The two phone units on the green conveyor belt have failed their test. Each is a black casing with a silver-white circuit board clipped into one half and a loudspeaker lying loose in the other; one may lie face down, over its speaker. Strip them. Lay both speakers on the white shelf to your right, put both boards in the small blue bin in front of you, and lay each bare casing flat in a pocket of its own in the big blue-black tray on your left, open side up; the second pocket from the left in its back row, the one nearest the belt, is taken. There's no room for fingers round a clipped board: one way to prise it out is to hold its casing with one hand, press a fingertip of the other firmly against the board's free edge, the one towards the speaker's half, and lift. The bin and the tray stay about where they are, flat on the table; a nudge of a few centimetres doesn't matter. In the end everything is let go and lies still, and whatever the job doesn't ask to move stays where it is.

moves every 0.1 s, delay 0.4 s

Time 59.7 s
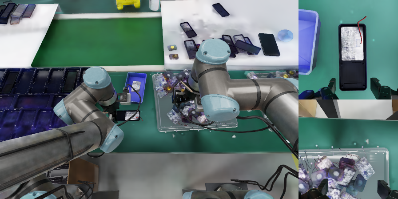C563 R535659322500600500400500499087 L459687324503600500501500400065

R395510503 L502498499501500457500
R405524502 L501498499501500468500
R416538502 L500499499501500479500
R434548501 L499499499501500488460
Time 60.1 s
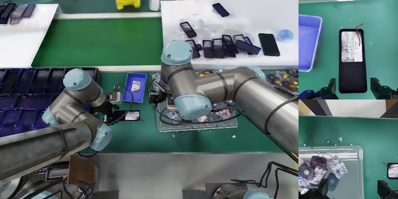C563 R511661323500600500400500499087 L460688323533594500501499400065

R448555500 L499500499500500494460
R463548500 L499501500500500497460
R473540500
R483527500 L499501500500500500460
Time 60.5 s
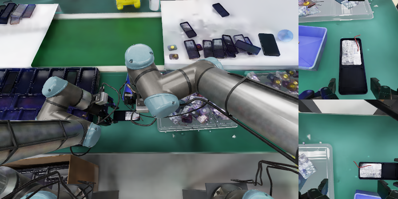C563 R489667323500600500400500499087 L461687323556583501501500400065

R490517500 L499501499500500501460
R494509500 L499497499500500501460
R497505500 L498494499
R498502500 L498492499
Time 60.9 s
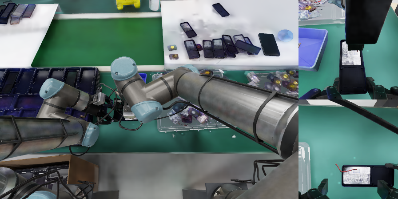C563 R480678323500600500400500499087 L461687324558581501501500400051

L499489499
L499491500
L500493500
L500495501
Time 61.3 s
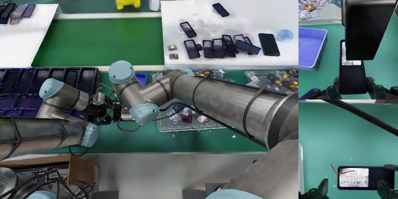C563 R479680323500600500400500499087 L460687323558581501501500400051

L500497501
L500498501
L501498501
hold
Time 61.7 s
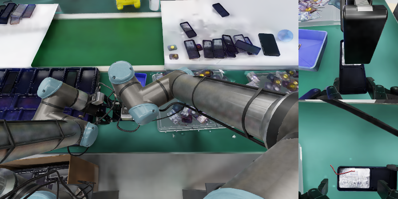C563 R479680323500600500400500499087 L460685323558581500501500400051

hold
hold
hold
hold
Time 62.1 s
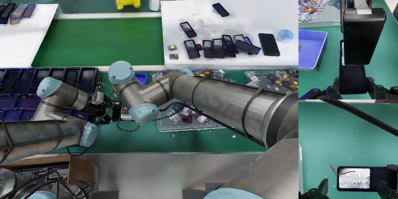C563 R479680323500600500400500499087 L460684323558582501501500400051

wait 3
R501508500
R502516500500499500500
R502521500
R503525499500498500500
R502523499
R501521499
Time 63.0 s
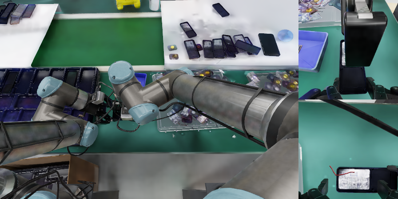C563 R479681323500600500400500499087 L460684323558582501501501400051

R501515499
R501510499
R502507499
R504504499
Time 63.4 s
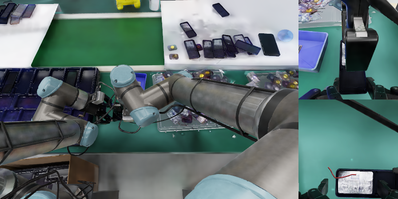C563 R479686323500600500400500498087 L460684323558582501501500400051

R505503500
R507502500
R507502500
R506501500
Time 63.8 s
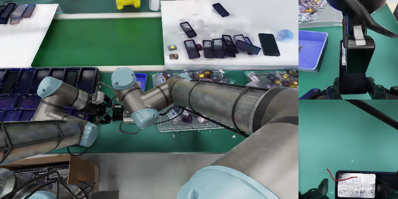C563 R480688323500600500400500497087 L460684323558582501501500400051

R505501500
R505501500
R504501500
R504501500
